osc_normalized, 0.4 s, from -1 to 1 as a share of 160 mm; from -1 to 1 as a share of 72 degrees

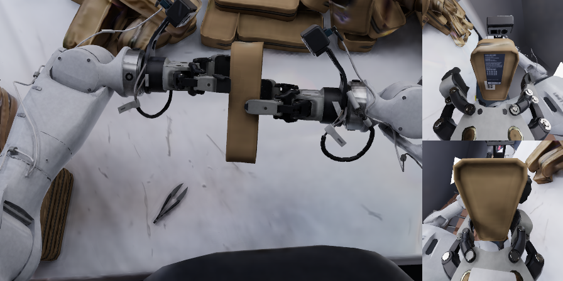R 437 -71 300, 18 98 -8, 49 -16 -86, 85. L 471 -52 312, -17 -98 9, -48 16 86, 120. Camera 183 13 1051, 25 -2 -97, -9 -100 0

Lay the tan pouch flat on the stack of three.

[0.000, 0.000, 0.000, 0.000, 0.000, 0.000, 0.27, -0.006, -0.021, 0.003, 0.000, 0.000, 0.000, -0.99]
